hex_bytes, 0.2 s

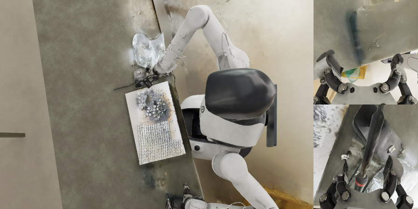R -74 1331 418, -52 85 -8, -66 -34 67, 91. L 144 1250 -344, -17 98 3, 16 0 99, 120. Camera 1356, -1 99 16, 100 1 0

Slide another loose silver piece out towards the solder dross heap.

77F7CA7B68008008003B3800800800800800800000
